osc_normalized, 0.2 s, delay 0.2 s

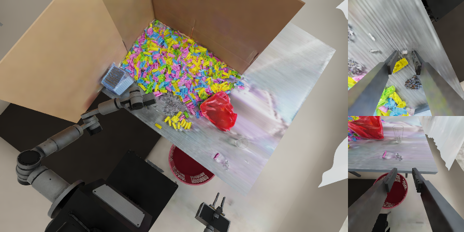R 317 -407 116, 79 -1 -61, 1 -100 3, 31. L 483 240 24, -6 -7 -100, -80 61 0, 27. Camera 391 -46 1232, 13 9 -99, 57 -82 0

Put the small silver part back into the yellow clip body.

[0.000, 0.000, 0.000, 0.000, 0.000, 0.000, 0.35, 0.003, -0.005, -0.010, 0.000, 0.000, 0.000, 0.44]
